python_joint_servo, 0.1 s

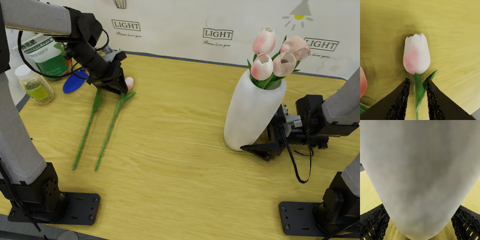R joints -2 114 24 8 -87 -82, 204 -148 39, 4 100 -6, 100 -4 0, 87. L joints -3 113 74 -48 23 3, 354 220 28, 0 -40 -91, -14 -91 40, 28. Camera -90 -1 544, 55 5 -84, 5 -100 -3
right.servo_j([-0.035, 1.982, 0.417, 0.139, -1.524, -1.425])
right.gripper.move(0.087)
left.servo_j([-0.060, 1.980, 1.292, -0.844, 0.408, 0.059])
left.gripper.move(0.028)

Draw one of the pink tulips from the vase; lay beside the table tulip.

right.servo_j([-0.035, 1.983, 0.417, 0.143, -1.547, -1.423])
right.gripper.move(0.081)
left.servo_j([-0.050, 1.985, 1.295, -0.903, 0.417, 0.072])
